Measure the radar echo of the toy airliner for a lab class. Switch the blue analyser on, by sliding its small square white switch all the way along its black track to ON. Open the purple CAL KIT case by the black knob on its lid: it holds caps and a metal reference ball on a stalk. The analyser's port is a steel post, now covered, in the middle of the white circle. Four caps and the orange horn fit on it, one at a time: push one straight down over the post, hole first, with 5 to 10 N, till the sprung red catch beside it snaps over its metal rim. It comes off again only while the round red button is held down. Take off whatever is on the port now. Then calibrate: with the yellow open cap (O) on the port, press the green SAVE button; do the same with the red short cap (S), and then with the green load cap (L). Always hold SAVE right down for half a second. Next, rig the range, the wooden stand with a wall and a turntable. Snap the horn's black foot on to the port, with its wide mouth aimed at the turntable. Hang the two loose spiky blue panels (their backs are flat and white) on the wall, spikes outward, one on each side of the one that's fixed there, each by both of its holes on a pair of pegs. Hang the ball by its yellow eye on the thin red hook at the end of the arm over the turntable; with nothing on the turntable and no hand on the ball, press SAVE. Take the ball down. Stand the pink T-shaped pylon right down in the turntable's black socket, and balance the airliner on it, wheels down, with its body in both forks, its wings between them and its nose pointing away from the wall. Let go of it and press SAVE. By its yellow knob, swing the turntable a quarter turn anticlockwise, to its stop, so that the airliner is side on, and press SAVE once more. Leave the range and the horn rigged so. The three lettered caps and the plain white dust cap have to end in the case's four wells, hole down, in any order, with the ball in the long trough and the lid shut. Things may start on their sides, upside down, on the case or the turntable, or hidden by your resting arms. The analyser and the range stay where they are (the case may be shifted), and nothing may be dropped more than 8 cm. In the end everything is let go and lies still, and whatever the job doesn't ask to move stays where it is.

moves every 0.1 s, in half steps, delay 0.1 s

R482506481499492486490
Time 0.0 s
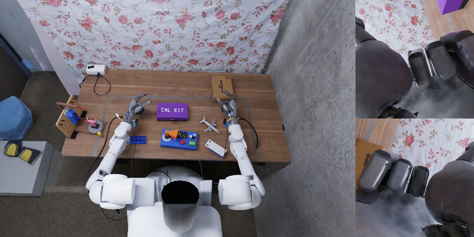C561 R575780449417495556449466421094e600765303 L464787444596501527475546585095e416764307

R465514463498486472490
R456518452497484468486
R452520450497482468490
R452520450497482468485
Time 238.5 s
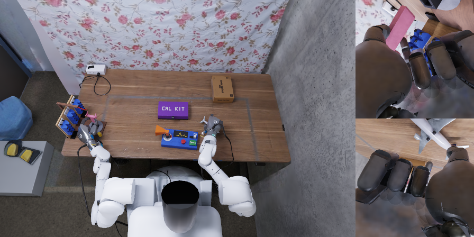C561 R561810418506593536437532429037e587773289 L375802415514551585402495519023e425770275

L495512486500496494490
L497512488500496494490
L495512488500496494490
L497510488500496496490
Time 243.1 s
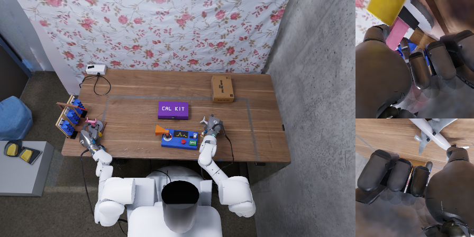C561 R561810418506593536437532429037e586773288 L373812411512550586401500514023e428772277

hold
hold
R501528508500498502500 L500500500500500500514
R501556518
R505560516
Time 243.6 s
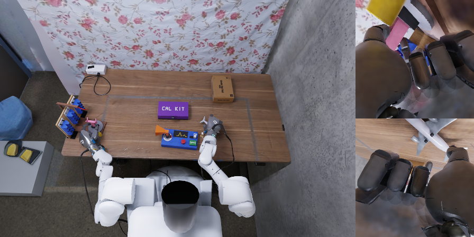C561 R560813419505593537438531428037e586773288 L373813411512551585401500514026e428772277

R505538512 L500494502502500500513
R505516510 L500490504502500500512
R503504508502500500480 L499482488502500500507
R502500506502500500480 L495474468
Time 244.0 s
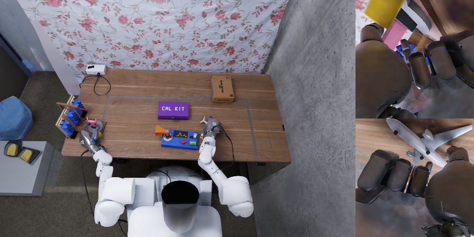C561 R561821420505593536438531428037e583774289 L373813411512551585401501514040e428772277

R500498504502500500476 L490474455
R500498502500500500485 L490476453
R500496502500500500488 L494484470
R500482502500500500488 L495494486
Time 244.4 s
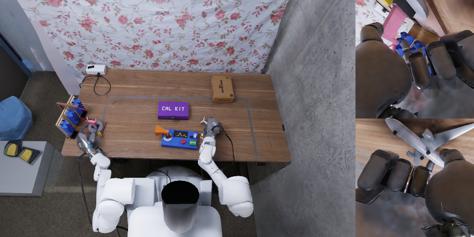C561 R561821421505593537438532428014e583774289 L373808404512550585401501514041e428770269

R500472502500500500488 L498498498
R498466504
R498478502
R498482502
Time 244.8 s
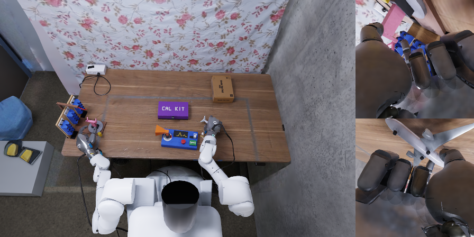C561 R561817421505593536438531428014e584774289 L372808403512551585401501514041e428769267

R498484502
R498480502
R498480502
R498480502
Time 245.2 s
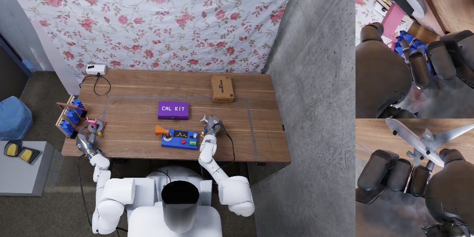C561 R561815421505593536438531428014e585773290 L372808403512551585401501514041e428769267

R498482502
R500488502
R500494502
R500496502
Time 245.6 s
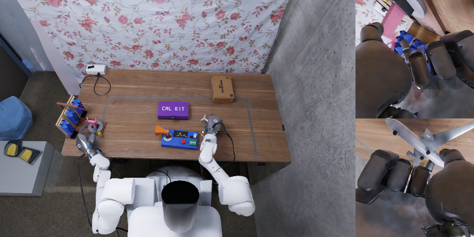C561 R561812421505593536438531428014e586773290 L372808403512551585401501514041e428769267

R500496502
R500496502
hold
hold
hold
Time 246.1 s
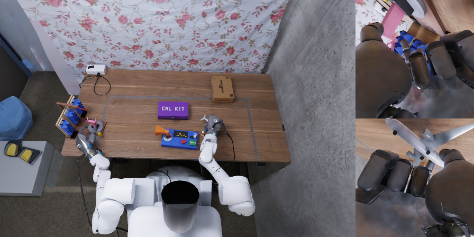C561 R561812421505593536438531428014e586773290 L372808403512551585401501514041e428769266

hold
R492494503497498508490 L513476489497502508500
R484488505492494519490 L528452476493504517500
R485480509490494521490 L536436469494506521500
R497480510495498512490 L524458480495506512500
R491480509495498512490 L529460484495506514500
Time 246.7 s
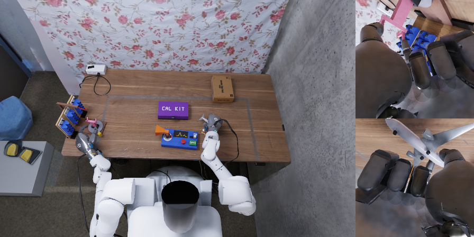C561 R558811422493595530437520425014e588772292 L377799399509555583402492516041e427767259

R484484505490494519490 L537452481494506521500
R483476509488494521490 L547440480496508524500
R495478512495498510490 L533462485497506514500
R489478511493496513490 L535466489497506516500
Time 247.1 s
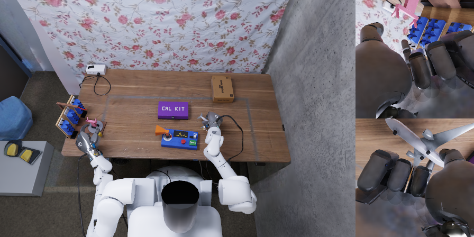C561 R555808422481596523438507422014e590772295 L383790396505558581404480520041e426763252

R478482506488494519490 L545458490496508524500
R481472512488496519490 L553450492498510524500
R479468514488496521490 L556454495498510524500
R471468512484494523490 L560456497498512528500
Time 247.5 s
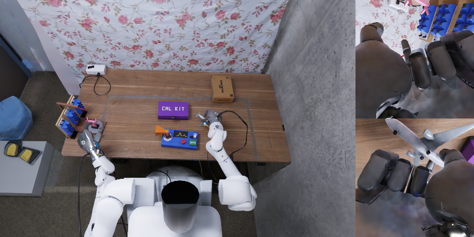C561 R551805423469594513441492420014e590771300 L391781394500560580409466525041e425760248

R479470514488496519490 L554464499500510524500
R477468516488496519490 L554468501502510524496
R469470511482494524490 L563466505502512528500
R477472512486496519490 L553472506502510524500
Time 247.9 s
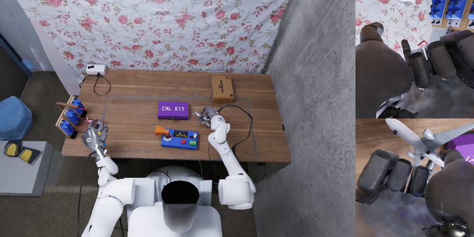C561 R544800424454589501448474419014e590769307 L401773394494559580419450530041e422758246

R477468514485498517490 L555476507504510524500
R467470509482496522490 L563474509506510528500
R471472510487496517490 L555480509506510522500
R475470512485496517490 L557482511506510522500
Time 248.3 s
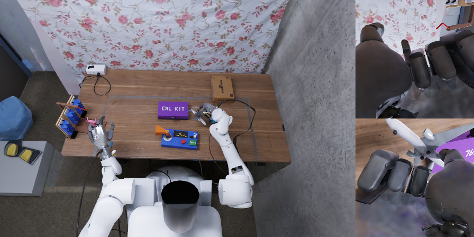C561 R538794426443581489455458421014e588766316 L411768395488555583431435533040e419757247

R465468509478496524490 L563478513508512529500
R471470512485498517490e508472548 L553484512506510522500
R471470512485498517490e514468547 L553490512508510521500e505512516
R465468509480496520490 L565486513510510527500e508516519
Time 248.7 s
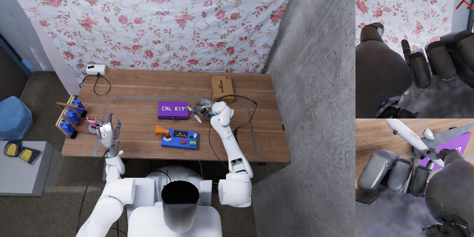C561 R531789427433570478464443426014e588763325 L422764397485548586445423534040e418757250

R471472508483496515490 L553490512508508519500
R469470511483496517490 L555492511508510519500
R458468505480496522490 L565488513512512527500
R466470507483498517490e507466538 L557492511510510521500
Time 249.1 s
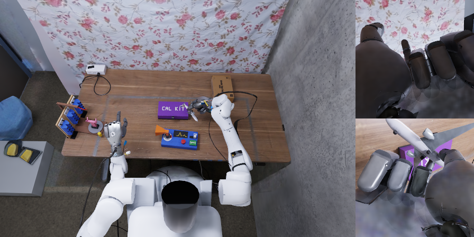C561 R524783427425558467475429434014e587757333 L433761399483540590461413531040e418760253

R469470509483498515490e511462539 L555496511510510519500e510516521
R467470509479498516490 L567492510512512525500e510518525
R466472505483498515490 L555494509510508519500
R464470505483498517490 L557496507512510519496
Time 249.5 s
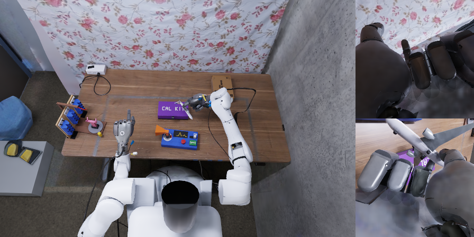C561 R517776428420543459486419443014e586751341 L444759401484530594477406526040e419762258

R460468503478498522490e495464535 L567496508514512523500
R464468505481498518490e503464532 L559498507512510519500
R475474510483500513490 L561498507512510519500
R462468505479500518490 L571498504514512523500
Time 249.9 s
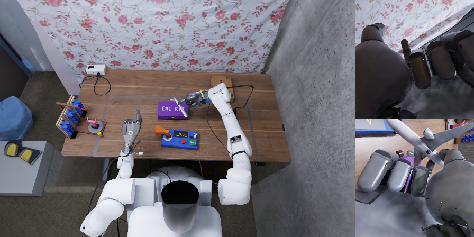C561 R510770429416526453497411454014e584745347 L455758402486520597492402519036e419765263

R464472501481500518490 L563498505512512521500
R466470505483500517490e494472523 L560500503512512519500
R464466503480500520490e494468525 L568498500514512523500
R472474506483500513490 L566500500512512519500
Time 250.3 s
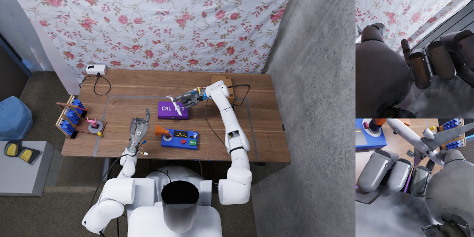C561 R503764428414510450509407465014e581742351 L466758403491511599506401511036e419766268

R468474503481502516490 L564500499512512519500
R464470499480502520490 L568500496514514521500
R466468501482500520490e487480515 L566500495514512519500
R482480503491500511490e503480512 L540502499507508511500
